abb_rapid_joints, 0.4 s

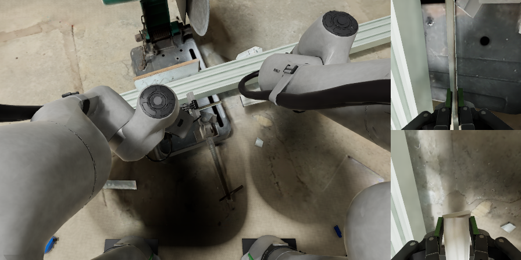R joints 9 7 -14 -136 4 149 68, 531 -270 128, 11 -1 -99, -96 -27 -10, 42. L joints 25 -3 -37 -156 33 164 27, 432 129 94, 24 13 -96, -90 -34 -27, 12. Camera 157 12 828, 32 0 -95, 0 -100 0
T_ROB_R: MoveAbsJ [9.0,7.2,-14.3,-135.9,3.6,149.2,68.4], vmax, fine, tool0;
T_ROB_R: g_MoveTo 42.0;
T_ROB_L: MoveAbsJ [25.0,-2.6,-36.9,-156.3,33.5,163.9,27.2], vmax, fine, tool0;
T_ROB_L: g_MoveTo 11.7;

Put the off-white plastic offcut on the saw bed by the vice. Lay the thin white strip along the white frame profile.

T_ROB_R: MoveAbsJ [9.0,7.2,-14.2,-135.9,3.8,149.2,68.4], vmax, fine, tool0;
T_ROB_R: g_MoveTo 2.4;
T_ROB_L: MoveAbsJ [25.4,-0.2,-37.3,-153.7,33.6,164.4,27.5], vmax, fine, tool0;
T_ROB_L: g_MoveTo 0.0;
